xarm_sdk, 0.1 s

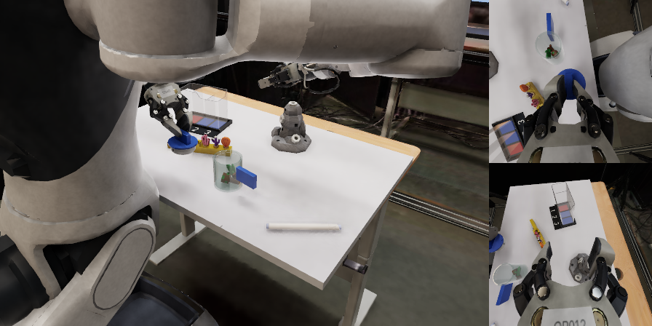R 494 -47 176, 10 87 -48, 99 -12 -1, 71. L 246 18 115, -11 -66 -75, -99 15 1, 12. Camera -253 -539 490, 67 52 -53, 61 -79 0
right.set_servo_cartesian([493.7, -46.7, 176.1, -179.1, -61.3, 82.5])
right.set_gripper_position(480)
left.set_servo_cartesian([246.4, 17.6, 115.2, 179.2, -41.6, -98.0])
left.set_gripper_position(84)

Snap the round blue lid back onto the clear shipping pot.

right.set_servo_cartesian([484.1, -16.3, 191.4, -179.9, -67.3, 85.2])
right.set_gripper_position(488)
left.set_servo_cartesian([256.7, -6.2, 134.1, 179.8, -42.4, -98.6])
left.set_gripper_position(0)
